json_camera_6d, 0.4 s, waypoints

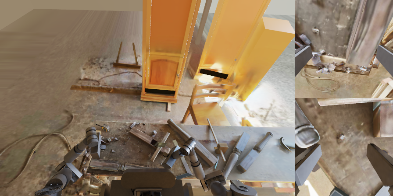R 135 462 1103, -27 53 81, 59 -57 57, 56. L -353 400 1097, -7 69 72, 12 72 -68, 76. Camera 1211, 3 -69 -73
{"right": {"position": [0.135, 0.462, 1.103], "rotation": [-0.764, -0.627, 0.154, 0.586, -0.574, 0.572], "gripper": 0.056}, "left": {"position": [-0.353, 0.400, 1.097], "rotation": [0.990, -0.044, 0.134, 0.124, 0.722, -0.680], "gripper": 0.076}}

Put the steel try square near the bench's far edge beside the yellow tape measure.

{"right": {"position": [0.246, 0.472, 1.128], "rotation": [-0.462, -0.840, 0.285, 0.865, -0.356, 0.354], "gripper": 0.054}, "left": {"position": [-0.394, 0.384, 1.104], "rotation": [0.982, -0.119, 0.147, 0.188, 0.715, -0.673], "gripper": 0.076}}
